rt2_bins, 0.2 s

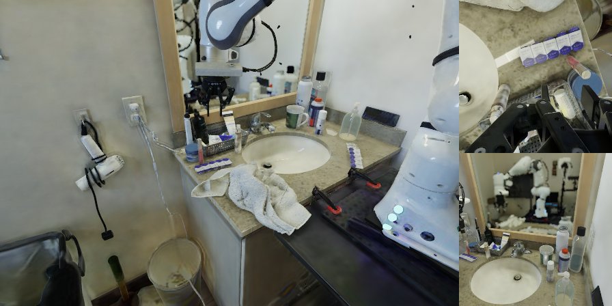R 554 261 221, 3 2 -100, 45 89 3, 40. Camera -104 622 498, 72 -46 -51, -54 -84 0

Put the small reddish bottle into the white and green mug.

0 133 136 119 128 130 122 138
